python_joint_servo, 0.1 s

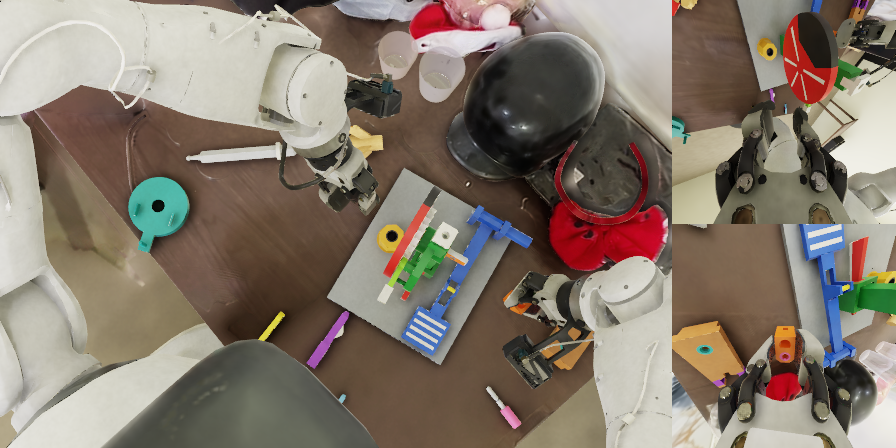R joints 12 -73 -52 -55 -112 -9 -60, 464 -136 62, -24 35 -91, 3 93 35, 26. L joints -52 -58 64 -106 -90 12 -36, 379 124 229, -3 -47 -88, 19 -87 46, 23. Camera 203 -3 1264, 13 12 -98, 69 -72 0
right.servo_j([0.218, -1.271, -0.910, -0.965, -1.946, -0.149, -1.043])
right.gripper.move(0.026)
left.servo_j([-0.901, -1.006, 1.118, -1.854, -1.567, 0.208, -0.632])
left.gripper.move(0.023)

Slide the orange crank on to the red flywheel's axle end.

right.servo_j([0.218, -1.186, -0.874, -1.036, -1.856, -0.213, -0.973])
right.gripper.move(0.000)
left.gripper.move(0.024)
